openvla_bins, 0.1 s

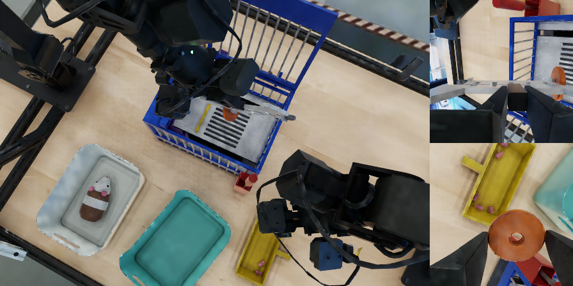R 125 135 576, -33 33 88, -94 -3 -34, 45. L 24 -65 503, 58 43 69, -69 -18 70, 14. Camera 732, 0 -22 -97

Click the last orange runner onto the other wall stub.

131 119 119 117 128 161 110 128 128 128 128 128 128 0
